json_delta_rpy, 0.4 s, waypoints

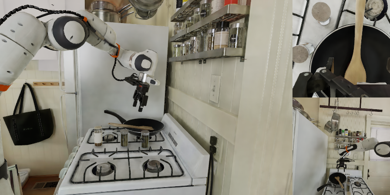R 671 134 187, -18 16 -97, 27 96 10, 87. Camera 76 -650 438, 64 75 -18, 77 -64 3

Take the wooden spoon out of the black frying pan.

{"arm": {"position": {"x": 11.7, "y": 27.1, "z": -44.5}, "rotation": {"roll": -5.5, "pitch": 3.3, "yaw": 0.3}}}
